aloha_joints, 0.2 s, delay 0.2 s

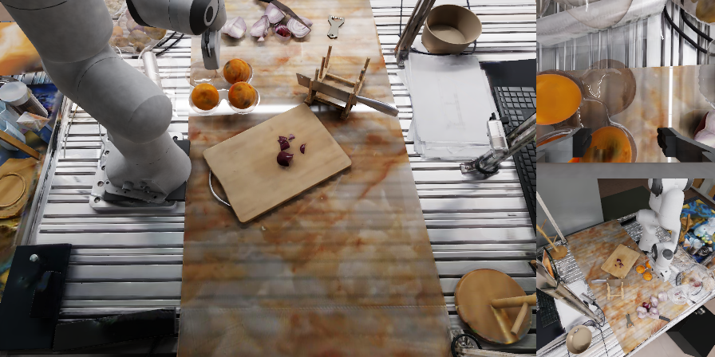R joints 52 3 15 -165 -6 167 -63, 322 -130 100, -1 0 -100, 100 2 -1, 70. Camera -375 -280 827, 40 1 -92, 0 -100 -1
[0.903, 0.055, 0.261, -2.872, -0.109, 2.914, -1.107, 0.89]

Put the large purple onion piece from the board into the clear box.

[0.811, -0.087, 0.255, -2.950, 0.080, 2.863, -0.857, 0.57]
